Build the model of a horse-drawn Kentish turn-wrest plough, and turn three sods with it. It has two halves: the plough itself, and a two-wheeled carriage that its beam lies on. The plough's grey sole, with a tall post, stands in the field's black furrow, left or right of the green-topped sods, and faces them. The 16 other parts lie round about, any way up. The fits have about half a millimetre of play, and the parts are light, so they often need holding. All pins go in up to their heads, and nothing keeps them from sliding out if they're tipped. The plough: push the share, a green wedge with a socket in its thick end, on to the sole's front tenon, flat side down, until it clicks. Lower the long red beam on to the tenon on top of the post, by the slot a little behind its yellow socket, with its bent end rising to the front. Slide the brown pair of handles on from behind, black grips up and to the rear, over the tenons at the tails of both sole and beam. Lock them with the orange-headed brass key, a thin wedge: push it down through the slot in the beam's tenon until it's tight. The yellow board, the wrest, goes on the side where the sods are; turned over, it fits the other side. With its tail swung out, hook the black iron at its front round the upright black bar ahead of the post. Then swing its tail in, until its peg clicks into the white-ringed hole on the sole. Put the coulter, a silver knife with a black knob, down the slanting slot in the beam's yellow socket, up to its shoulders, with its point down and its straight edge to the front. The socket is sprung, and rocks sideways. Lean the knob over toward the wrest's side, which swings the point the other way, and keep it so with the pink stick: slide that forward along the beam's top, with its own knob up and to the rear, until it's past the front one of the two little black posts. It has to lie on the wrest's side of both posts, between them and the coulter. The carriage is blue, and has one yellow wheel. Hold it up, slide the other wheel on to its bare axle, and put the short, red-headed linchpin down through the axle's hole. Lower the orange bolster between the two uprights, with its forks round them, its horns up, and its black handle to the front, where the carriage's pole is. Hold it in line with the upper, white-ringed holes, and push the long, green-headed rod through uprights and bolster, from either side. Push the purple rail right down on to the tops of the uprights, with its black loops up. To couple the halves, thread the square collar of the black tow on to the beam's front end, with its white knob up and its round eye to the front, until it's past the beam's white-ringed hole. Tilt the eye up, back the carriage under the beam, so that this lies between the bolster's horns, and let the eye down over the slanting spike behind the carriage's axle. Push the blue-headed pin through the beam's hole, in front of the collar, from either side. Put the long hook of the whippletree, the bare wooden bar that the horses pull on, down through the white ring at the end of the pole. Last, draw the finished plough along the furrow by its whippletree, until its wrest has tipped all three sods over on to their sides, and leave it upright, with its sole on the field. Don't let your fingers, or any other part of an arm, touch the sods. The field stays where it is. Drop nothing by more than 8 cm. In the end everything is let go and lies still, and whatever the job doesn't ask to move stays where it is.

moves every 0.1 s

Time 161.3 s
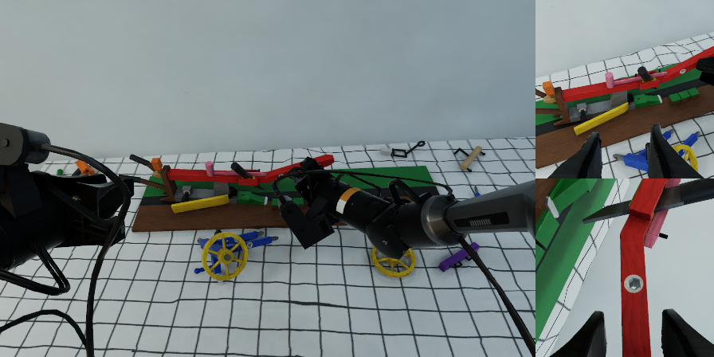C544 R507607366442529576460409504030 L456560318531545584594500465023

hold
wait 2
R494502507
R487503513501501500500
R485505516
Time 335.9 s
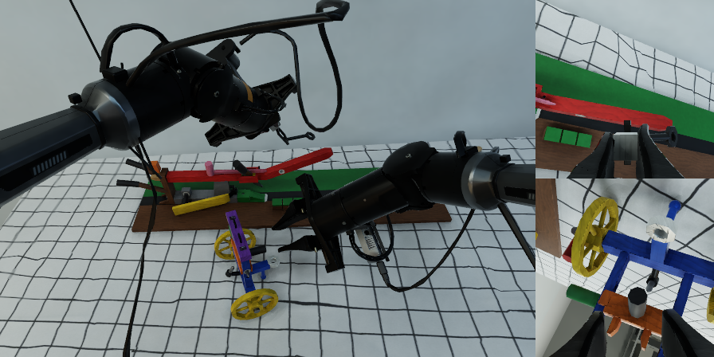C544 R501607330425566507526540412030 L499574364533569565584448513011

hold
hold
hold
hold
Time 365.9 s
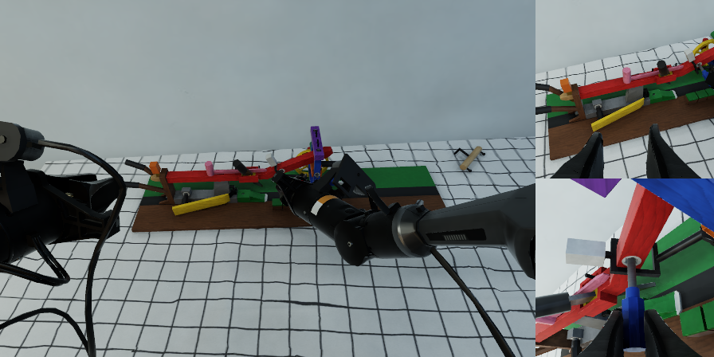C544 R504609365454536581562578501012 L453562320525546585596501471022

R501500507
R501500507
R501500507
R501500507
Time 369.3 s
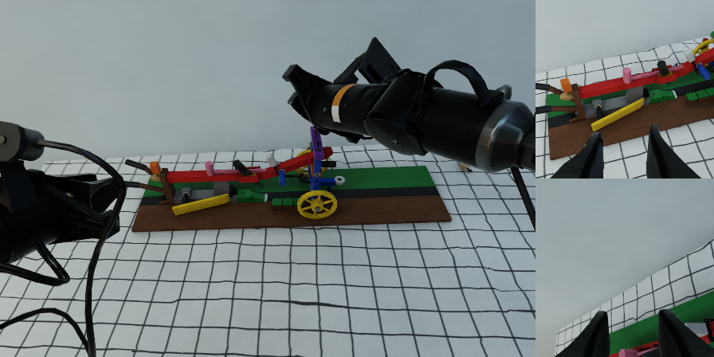C544 R514569371463544582570571493026 L453562320525546585596501471022

R560533541494520482500
R559547539492518482500
R560550535492517482500
R561547532493517482500
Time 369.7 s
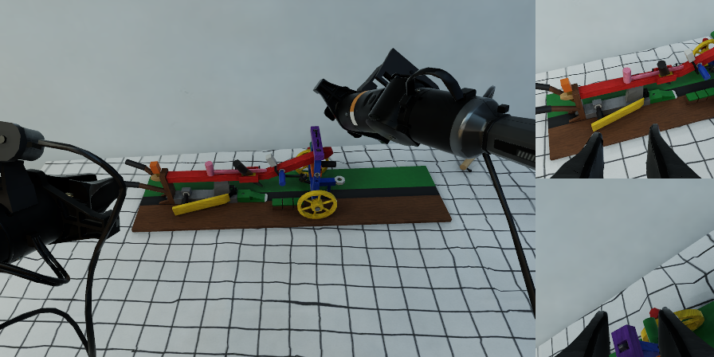C544 R530582382486555582579557476026 L453562320525546585596501471022

R564543529494517483500
R566541526494517483500
R569539523494517483500
R571538520494517482500
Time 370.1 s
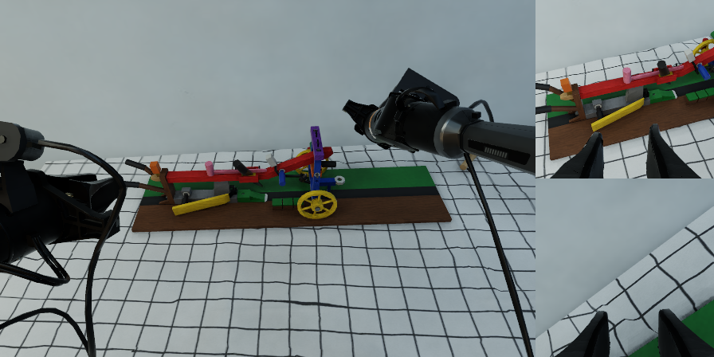C544 R553599392513562578583536457026 L453562320525546585596501471022

R573536517495517482500
R574534514495517482500
R577532510495518482500
R578530508495518481500
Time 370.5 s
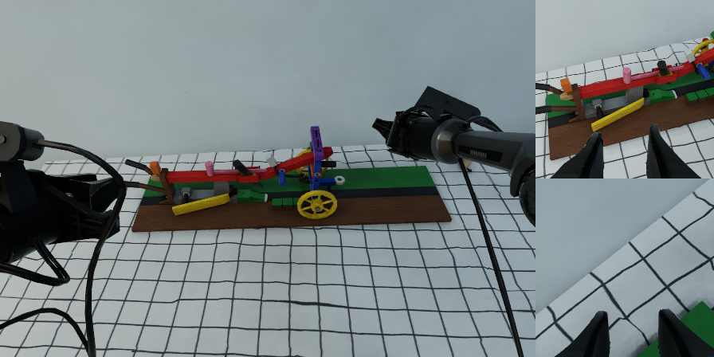C544 R575613396537562569580517442026 L453562320525546585596501471022

R576528504496517482500
R574525501497516482500
R565520499498514484500
R558515497498512485500
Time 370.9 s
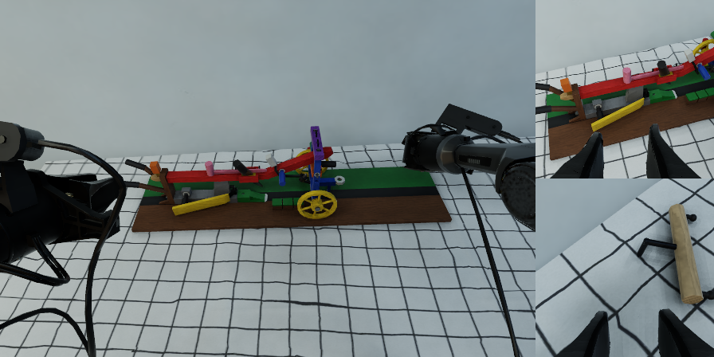C544 R597623397557556559572500431026 L453562320525546585596501471022

R545508496499510488500
R536503496500509490500
R523498497501507494500
R514494498501505496500
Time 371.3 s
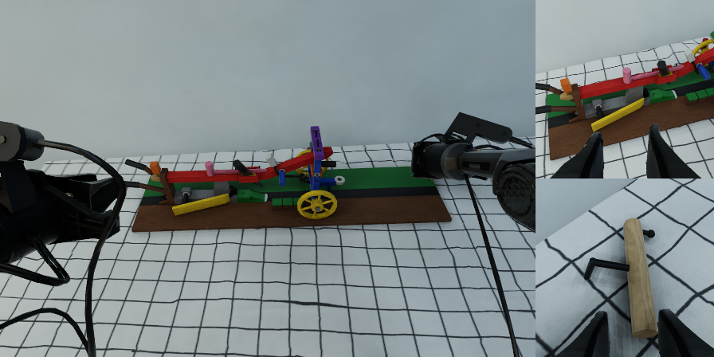C544 R606627396565552555568493427026 L453562320525546585596501471022

R509492498501503497500
R507493498501503498500
R507493498501503498500
R507493498501503498500
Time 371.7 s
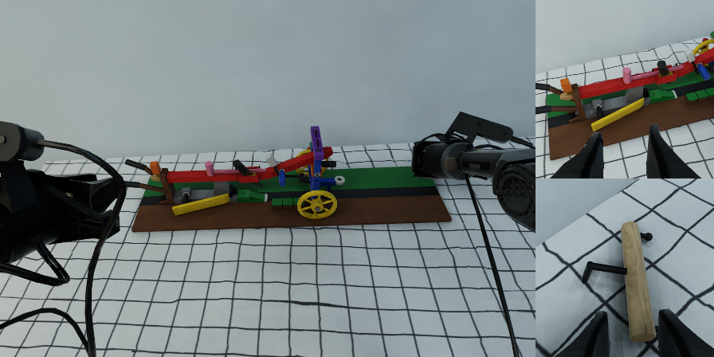C544 R606626396566552555567492426026 L453562320525546585596501471022

R506494498501503498500
R504495499
R502497500
hold
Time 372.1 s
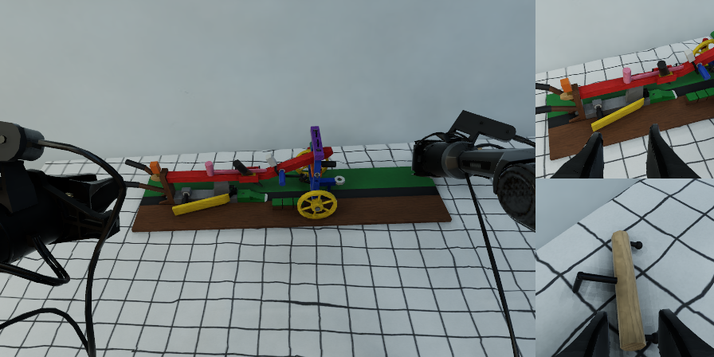C544 R608625396568550553565492425026 L453562320525546585596501471022

hold
hold
R506505506500499500500
R512510512
R516514514
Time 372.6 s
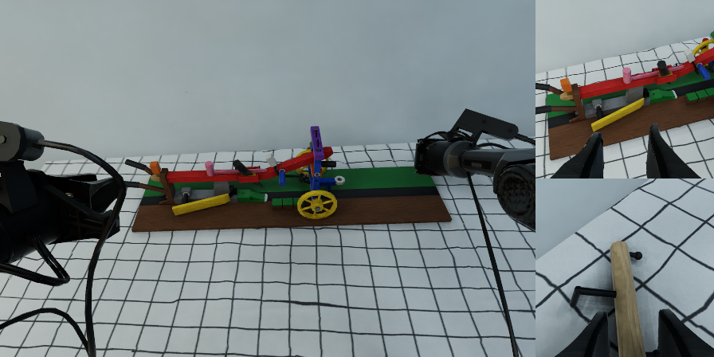C544 R610625397569549554565492424026 L453562320525546585596501471022

R515517514
R508513510498497501500
R501508506498497501500
R497505503498497501500
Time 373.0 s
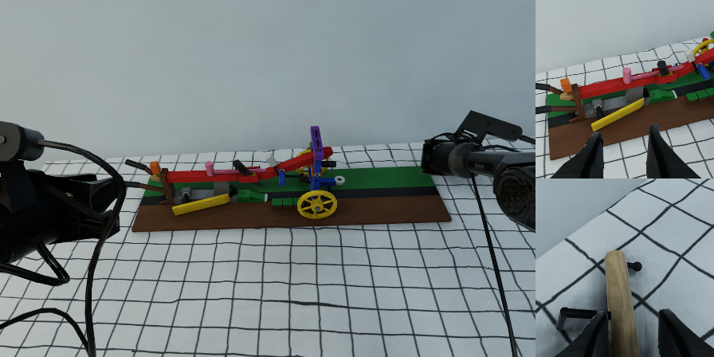C544 R614628400568550553565492424026 L453562320525546585596501471022

R496504502
R496505502
R496505501
R497505501
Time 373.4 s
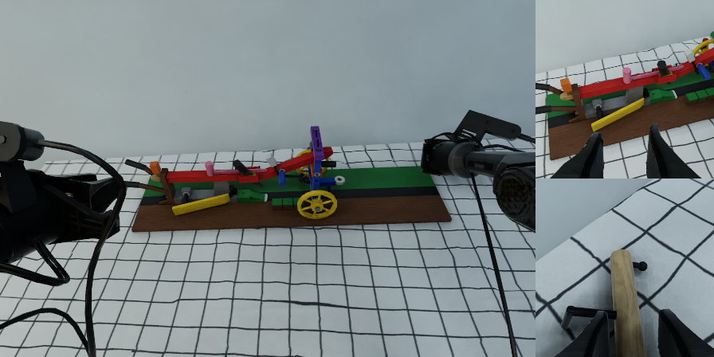C544 R614629401567550554566492425026 L453562320525546585596501471022

R498504500
R499503500500500500481
R499501500500500500481
R499500500500500500492
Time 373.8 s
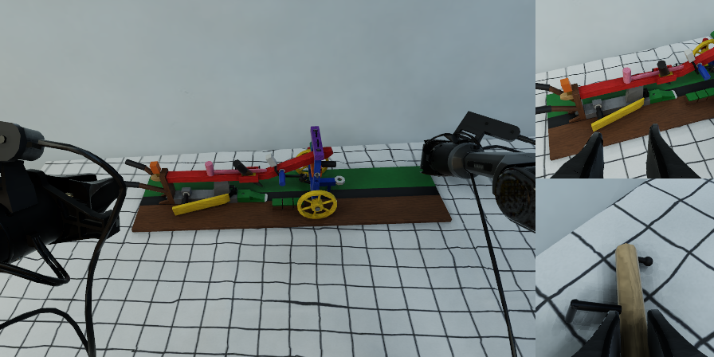C544 R614629401567551554566492426015 L453562320525546585596501471022

R500500500500500500493
R500500500500500500493
R500500500500500500493
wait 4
R500488500
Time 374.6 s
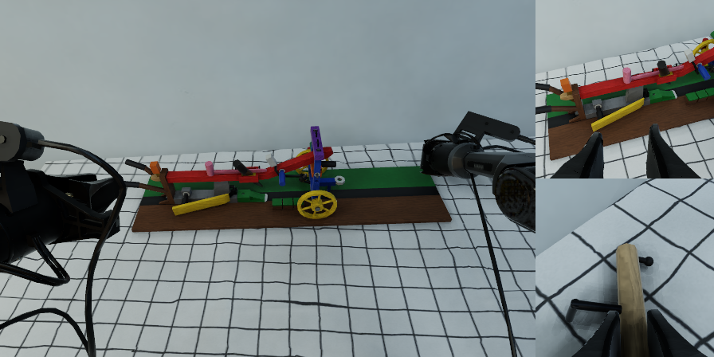C544 R614629401567551554566492426015 L453562320525546585596501471022

R501476500
R504469500495503507490
R507464501492506513490
R489467506488495518490
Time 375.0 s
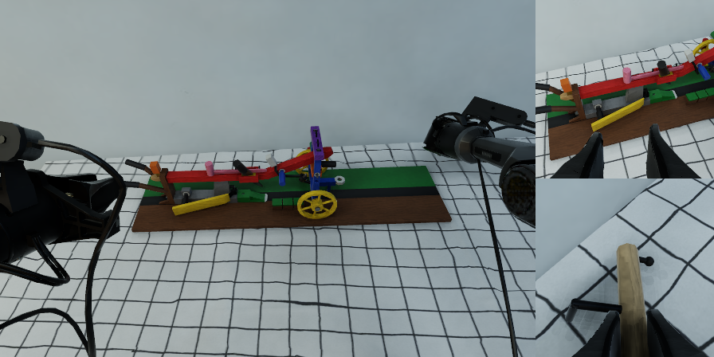C544 R613624402564558550565493425015 L453562320525546585596501471022

R470473508486483521490
R445481507489469514490
R430485506494460506490
R422485500501456500490
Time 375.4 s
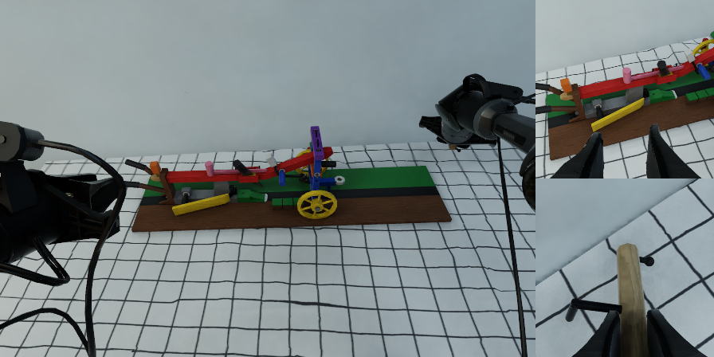C544 R599618404537575555586496449015 L453562320525546585596501471022

R416485495505454498490
R416481487509455497490
R418476481512456496490
R424470473516459494490
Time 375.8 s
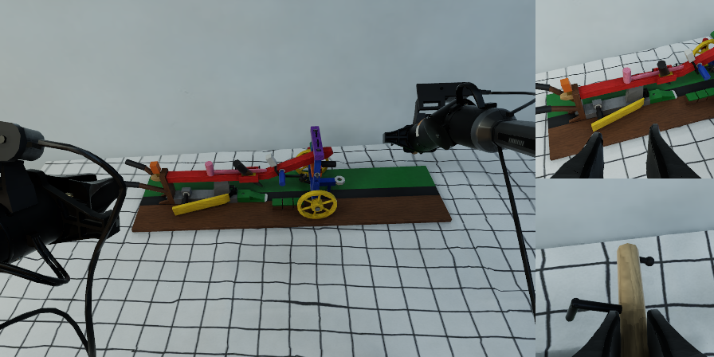C544 R572614399506570571600495497015 L453562320525546585596501471022

R428467467519461493490
R434464459523464492490
R438461453526466491490
R450467457526476489490
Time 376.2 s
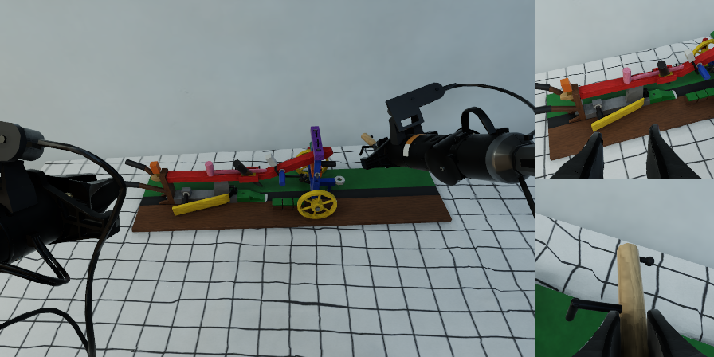C544 R550605385479554581592483535015 L453562320525546585596501471022

R469476473520487492490
R477482477519494489490
R485503486509502490490
R489521494502507489490
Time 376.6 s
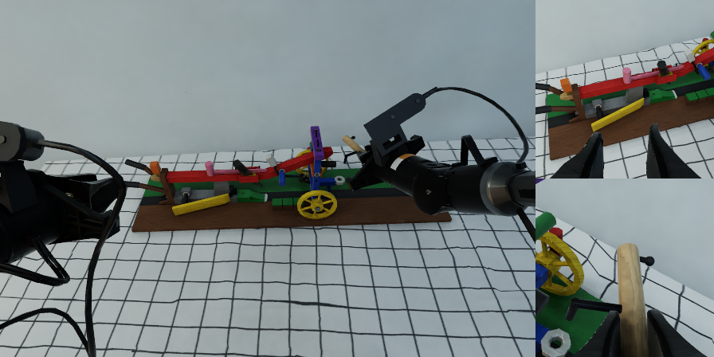C544 R541602378477544587586467539014 L453562320525546585596501471022

R495527499499507493490
R500527501499505496490
R501512502
R501503501
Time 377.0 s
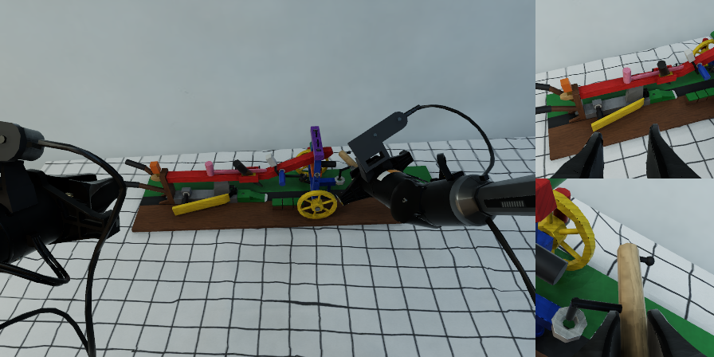C544 R540611378483547587585463536014 L453562320525546585596501471022

hold
hold
hold
hold
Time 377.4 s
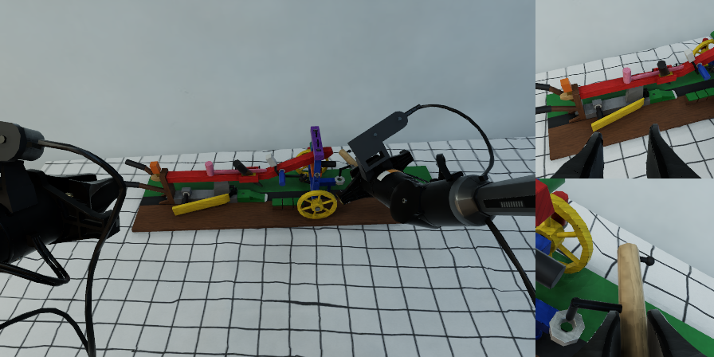C544 R540610378484546587585462536014 L453562320525546585596501471022

hold
hold
hold
hold
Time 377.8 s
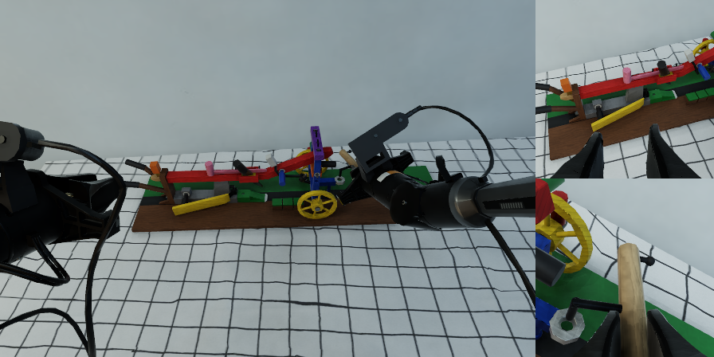C544 R540610378484546588586463535014 L453562320525546585596501471022

hold
R500503500
R501505500
R501507500
R501508501
